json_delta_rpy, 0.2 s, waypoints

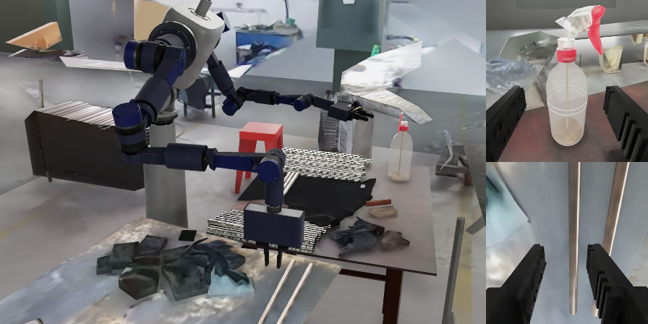R 482 -717 116, 0 1 -100, 98 -18 0, 25. L 755 303 236, 89 -44 -13, -45 -89 -1, 49. Base. Camera 615 -1971 850, -16 93 -34, 99 17 0

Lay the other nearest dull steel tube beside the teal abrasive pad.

{"right": {"position": {"x": -4.0, "y": 0.6, "z": 17.6}, "rotation": {"roll": -0.1, "pitch": 0.0, "yaw": 0.1}, "grip": 0.29}, "left": {"position": {"x": 0.3, "y": -0.2, "z": 0.0}}, "base": {"forward": 0.0, "left": -0.1, "turn_left": 0.0}}
